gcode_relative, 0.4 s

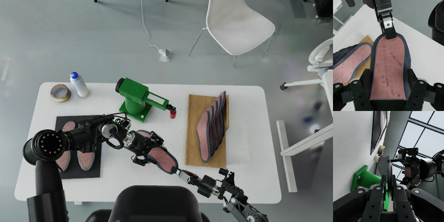R 251 -81 165, 45 88 -14, -24 27 93, 11. L 306 -18 169, -19 -70 -69, -70 59 -40, 68. Camera 67 -31 1179, 40 -1 -92, 2 -100 2

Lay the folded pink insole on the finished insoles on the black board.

T1 G91 G1 X-0.2 Y-0.3 Z-0.6 A0.2 B-0.2 C0.0 S26.0
T2 G91 G1 X0.3 Y0.4 Z-1.0 A-0.3 B0.0 C0.3 S52.2
